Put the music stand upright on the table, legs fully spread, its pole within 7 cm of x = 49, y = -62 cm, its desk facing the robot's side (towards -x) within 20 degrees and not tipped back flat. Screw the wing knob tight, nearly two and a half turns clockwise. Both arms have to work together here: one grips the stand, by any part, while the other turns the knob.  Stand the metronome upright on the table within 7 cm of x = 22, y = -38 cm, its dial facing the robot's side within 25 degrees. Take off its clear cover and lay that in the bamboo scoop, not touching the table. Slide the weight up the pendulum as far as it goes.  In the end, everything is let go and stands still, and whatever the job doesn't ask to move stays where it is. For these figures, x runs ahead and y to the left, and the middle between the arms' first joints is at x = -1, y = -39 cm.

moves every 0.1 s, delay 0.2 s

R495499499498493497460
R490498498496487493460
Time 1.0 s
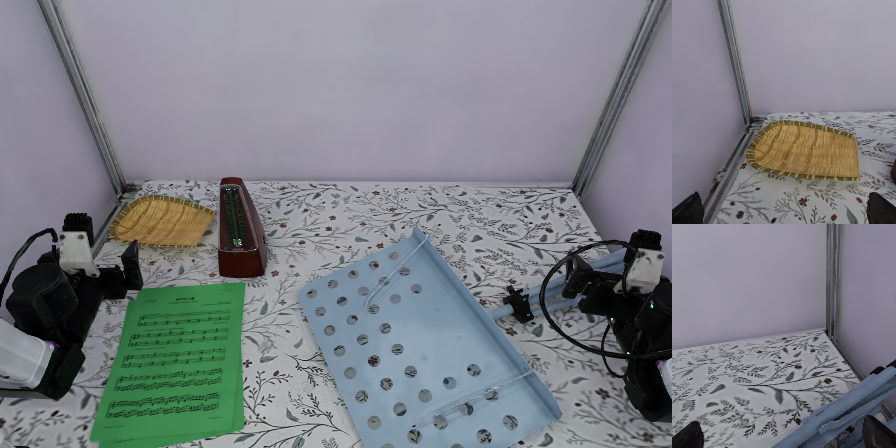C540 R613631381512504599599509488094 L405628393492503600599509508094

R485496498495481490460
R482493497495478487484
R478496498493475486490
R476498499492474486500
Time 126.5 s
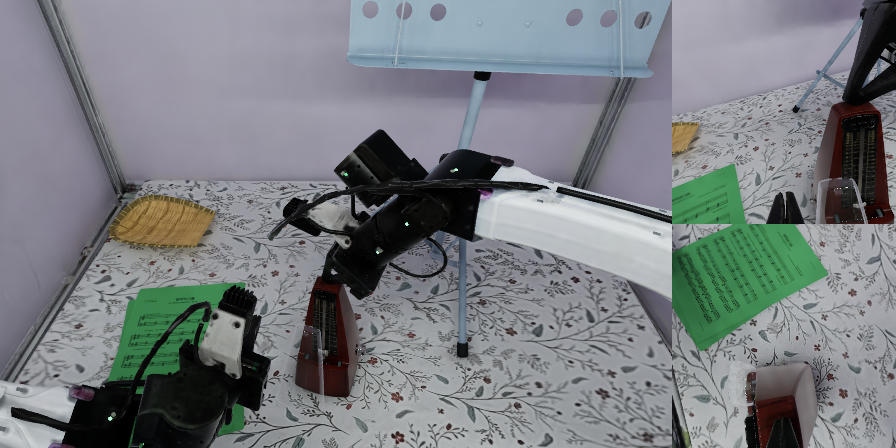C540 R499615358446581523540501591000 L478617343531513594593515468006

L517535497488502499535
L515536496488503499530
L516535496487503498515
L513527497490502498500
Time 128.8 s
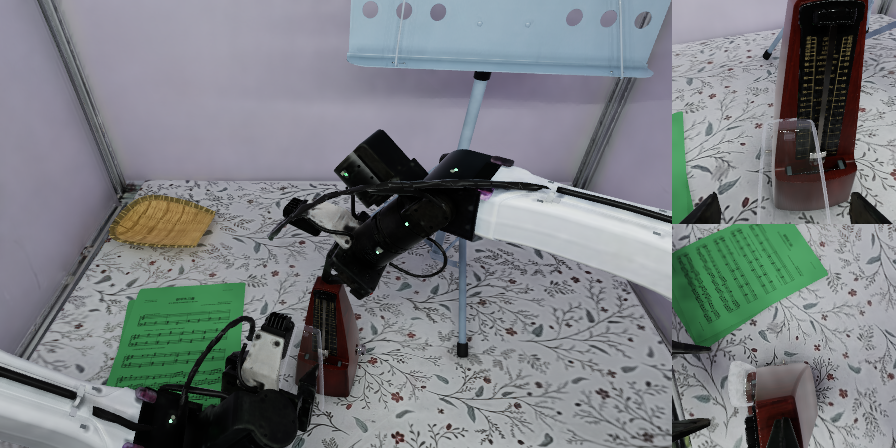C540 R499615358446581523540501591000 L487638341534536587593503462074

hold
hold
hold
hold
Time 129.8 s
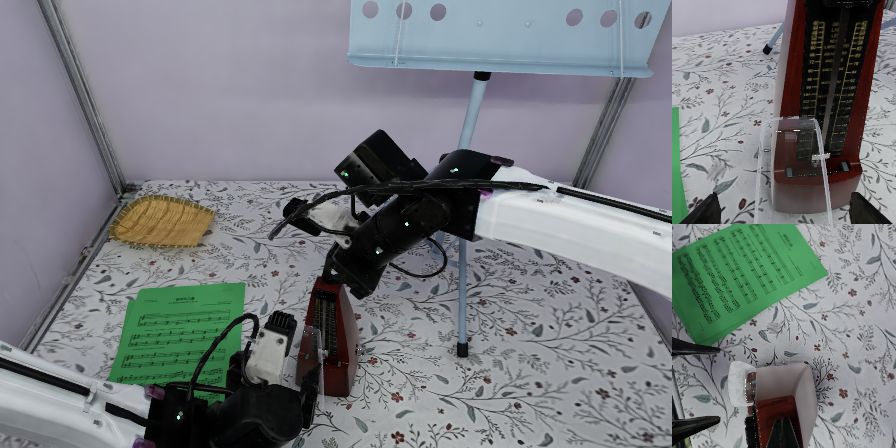C540 R499615358446581523540501591000 L488640343533538586593501464074

L511502508500503497500
L509501507501503498500
L509499507501503498500
L509498506502503498500
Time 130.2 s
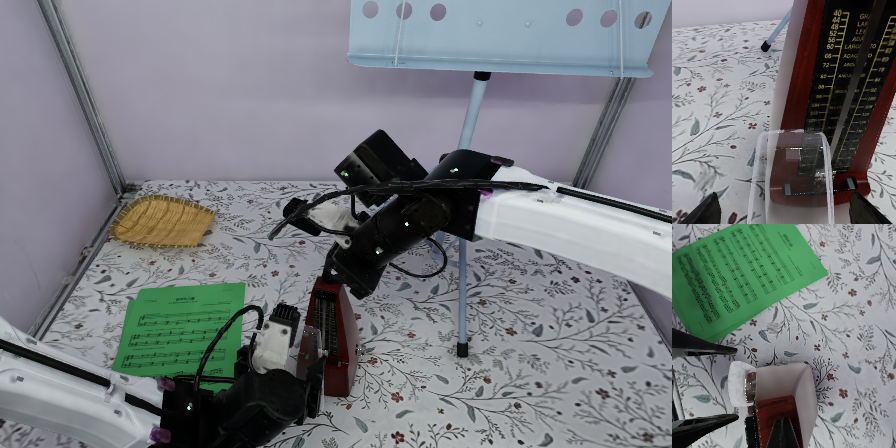C540 R499615358446581523540501591000 L490642346534539586593497464074

L509498507502502498500
L508498506
L507496504
L505495502
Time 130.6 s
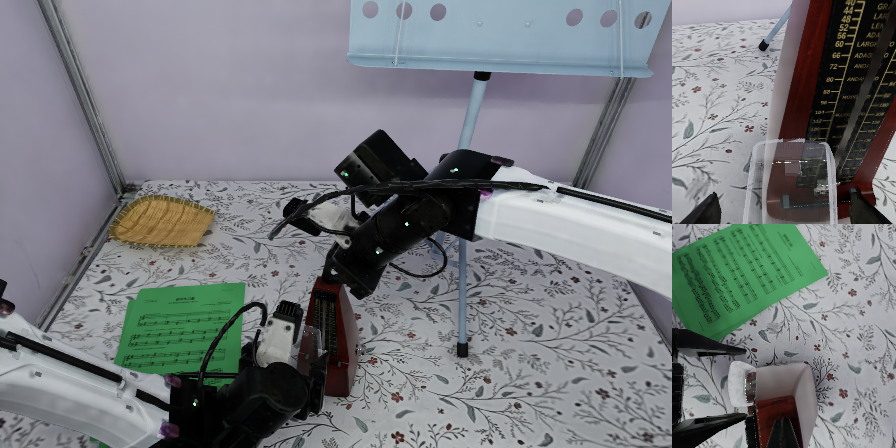C540 R499615358446581523540501591000 L491644349535539585593496464074

L505495500
L504495500
L504496500
L503496500
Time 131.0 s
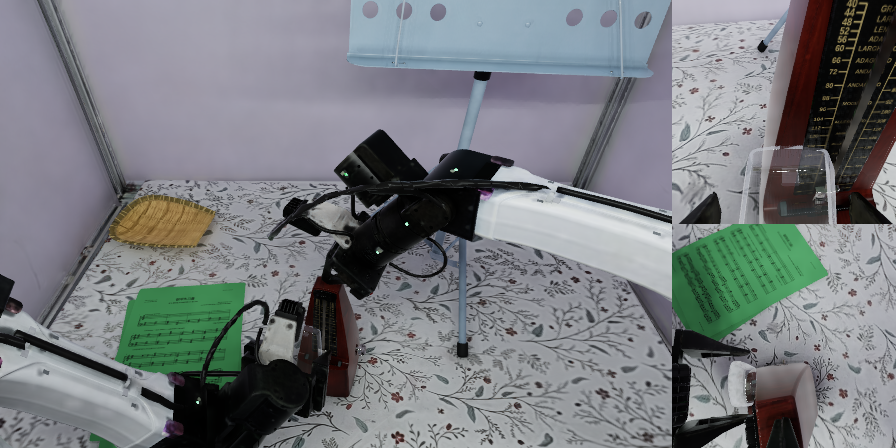C540 R499615358446581523540501591000 L492644350535538585593495463074

L503496500
L503496500
L503496500
L503496500
L503497500
L502498500
hold
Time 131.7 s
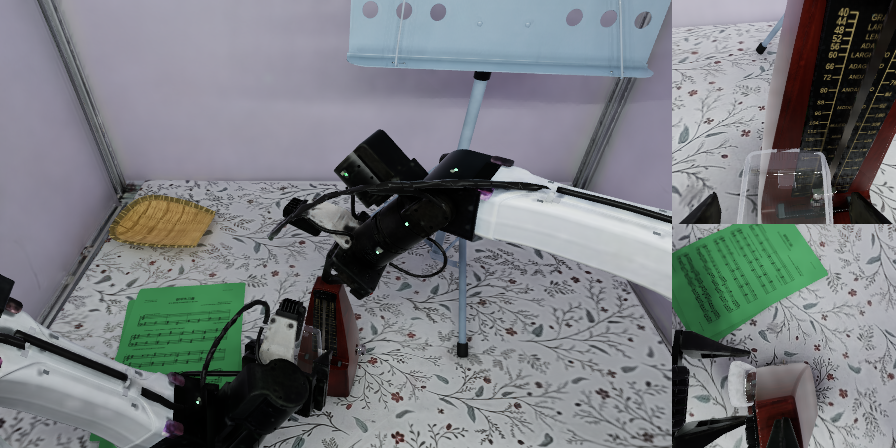C540 R499615358446581523540501591000 L492643350536538585593495463074

hold
hold
hold
L499501500500500501495
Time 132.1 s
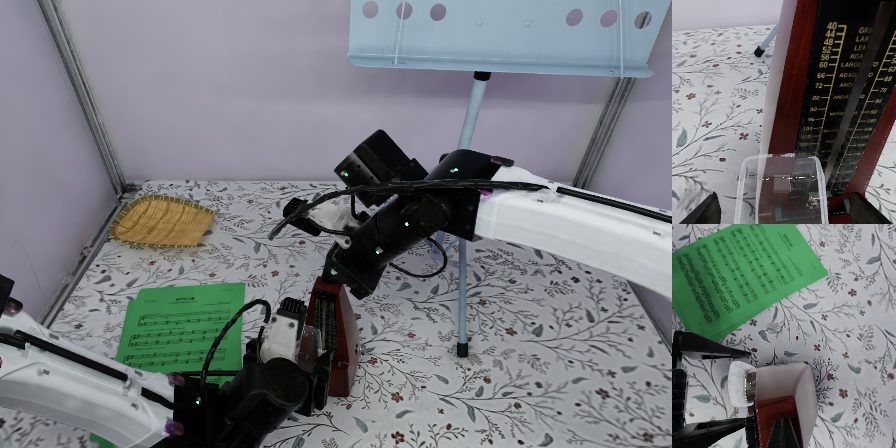C540 R499615358446581523540501591000 L493642350537537585592495462074

L498501500500500501495
L498501500500500501490
L499501500499500501490
L499501500499500500490
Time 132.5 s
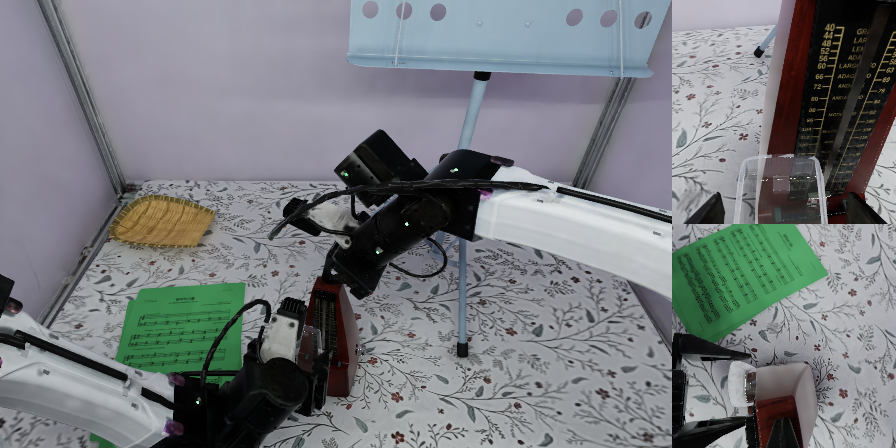C540 R499615358446581523540501591000 L493642350537536585592496462069

L498501500499500500490
L498501500500500500490
L498501500500500501490
L498501500500500500490
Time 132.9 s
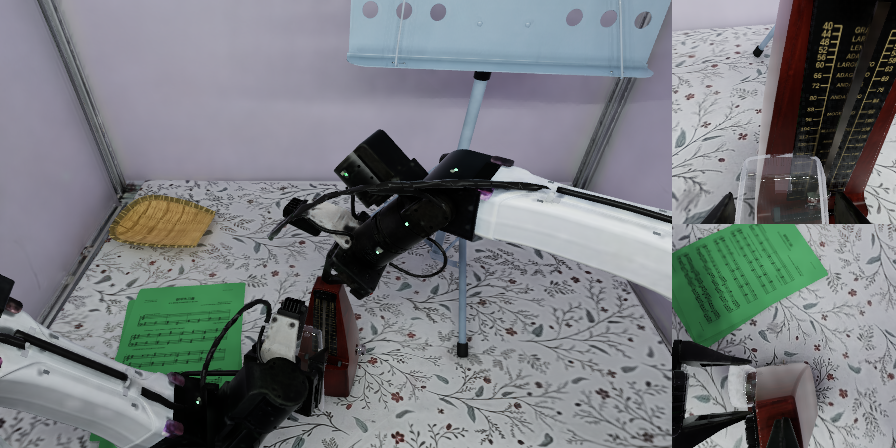C540 R499615358446581523540501591000 L493642350537537585592495462054

L498501500500500500490
L497497498500500500495
L496493495500500500495
L493488492500500500495
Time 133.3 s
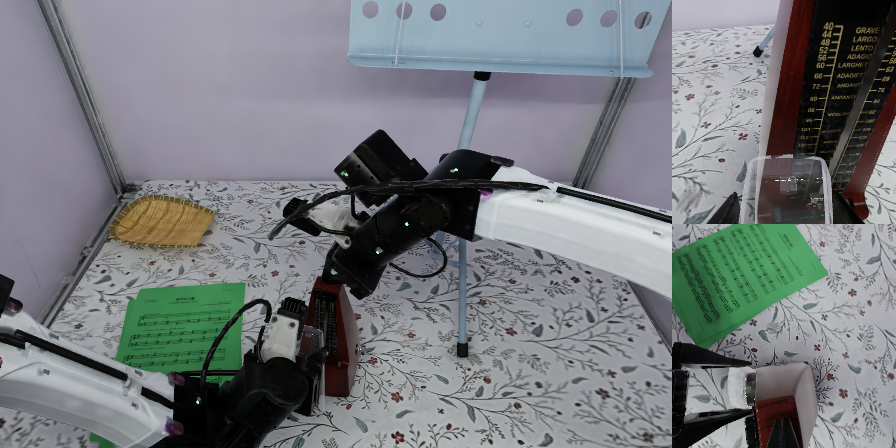C540 R499615358446581523540501591000 L493642350537537585592496462051

L490482490500500500505
L486476488
L484474485
L486483487
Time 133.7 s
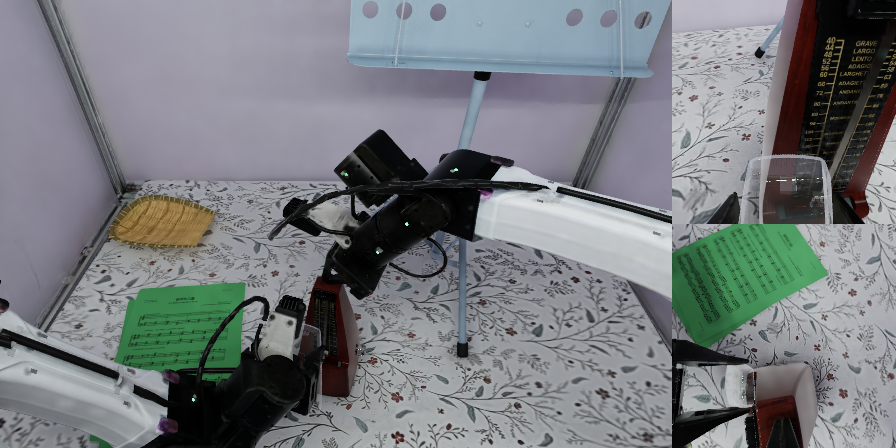C540 R499615358446581523540501591000 L492640349537537585592496461051

L487492492
L489499497500496502500
L490501498500496501500
L491499498500496500500
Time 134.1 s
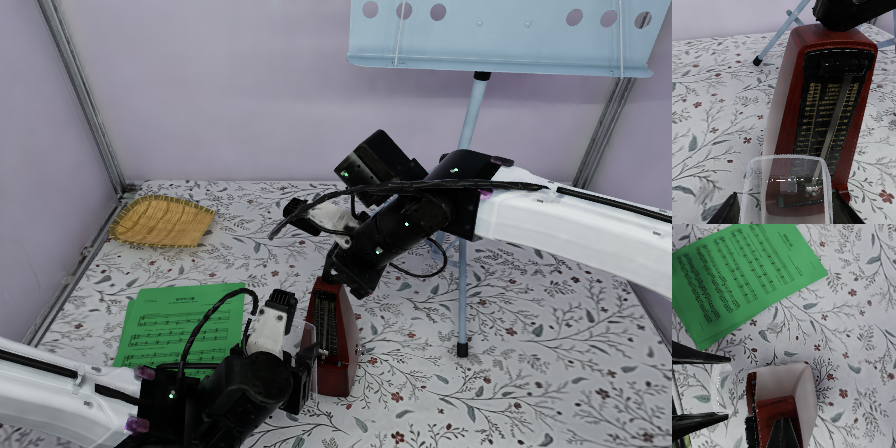C540 R499615358446581523540501591000 L490635346539537584591495459051

L493497498500497499500
L493497498500497499500
L494496498501497499500
L494496498501497498500
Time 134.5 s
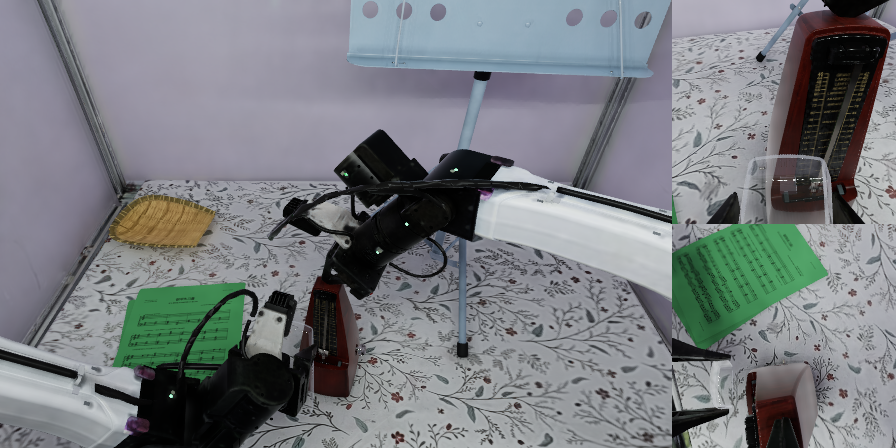C540 R499615358446581523540501591000 L489636346538538584592497460051

L495495498501497498500
L495495498501497498500
L495495498501497498500
L495495498501497498500
L495495498501497498500
L495495499
L496496500
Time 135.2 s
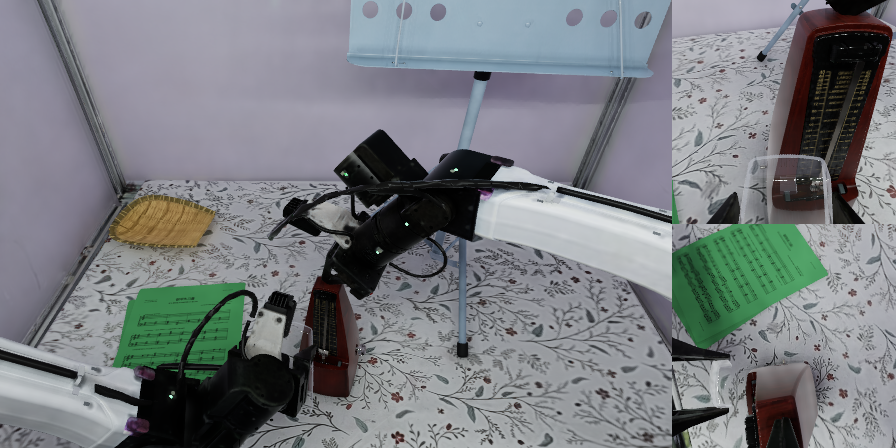C540 R499615358446581523540501591000 L489636346537538585592497461051

L496497500
L497499500
L498499500
L498499500
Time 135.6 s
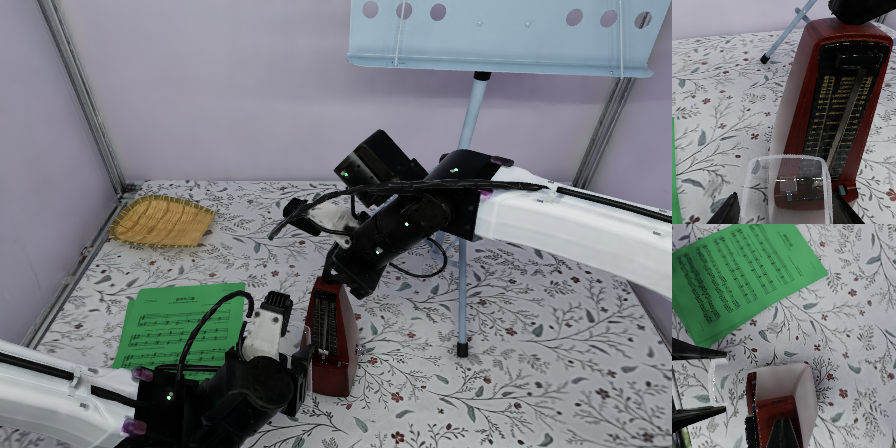C540 R499615358446581523540501591000 L488635346537537585593496462051

L498499500
hold
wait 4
L499502500
L499502500
